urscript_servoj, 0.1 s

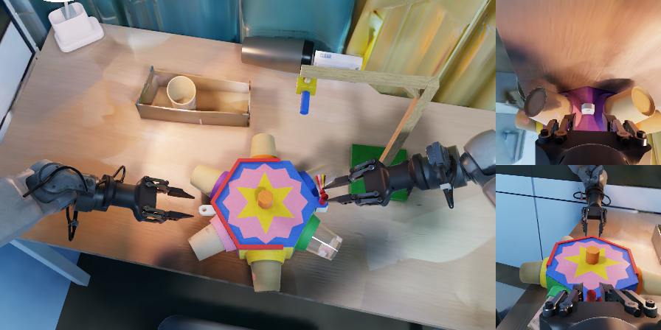R joints 15 48 -84 54 64 31 -71, 500 -107 153, -19 84 -51, 96 27 7, 27. L joints 10 -32 62 -71 131 24 -45, 450 175 74, 17 -85 -50, 98 19 0, 42. Camera 120 -13 1089, 40 7 -91, 18 -98 0
servoj([0.2543, 0.8399, -1.4621, 0.9510, 1.1137, 0.5496, -1.2355]) # right
rq_move(179) # right
servoj([0.1822, -0.5611, 1.0879, -1.2353, 2.2826, 0.4246, -0.7916]) # left
rq_move(134) # left

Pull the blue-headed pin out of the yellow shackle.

servoj([0.3299, 0.7738, -1.4668, 1.0692, 1.0115, 0.5573, -1.1365]) # right
rq_move(177) # right
servoj([0.1305, -0.5374, 1.0722, -1.2938, 2.2703, 0.3572, -0.8181]) # left
